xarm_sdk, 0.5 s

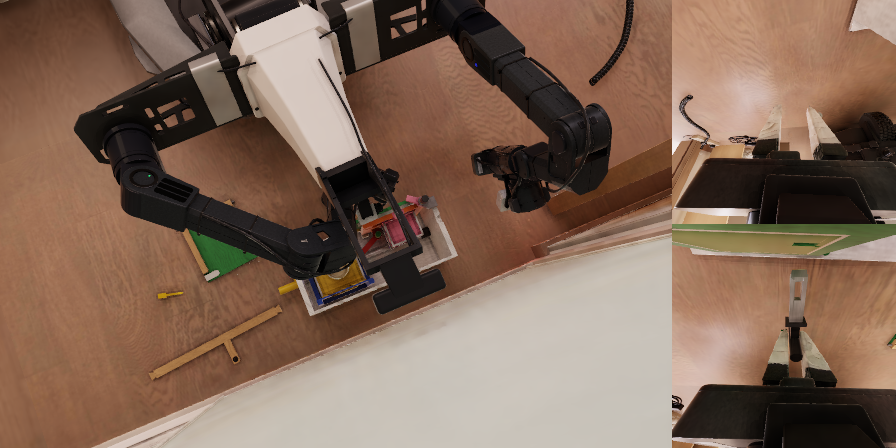R 79 39 123, 1 2 -100, -4 -100 -2, 13. L 166 327 219, -28 2 -96, -22 -98 4, 29. Camera 328 -115 1494, -13 6 -99, 42 91 0
right.set_servo_cartesian([78.5, 39.3, 123.1, -178.9, -0.2, -2.1])
right.set_gripper_position(110)
left.set_servo_cartesian([166.3, 326.6, 218.8, 177.4, 15.9, -13.3])
left.set_gripper_position(242)

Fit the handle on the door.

right.set_servo_cartesian([88.7, 38.3, 122.5, -178.9, 0.2, -4.3])
right.set_gripper_position(0)
left.set_servo_cartesian([166.4, 326.6, 218.8, 177.4, 15.9, -13.3])
left.set_gripper_position(243)
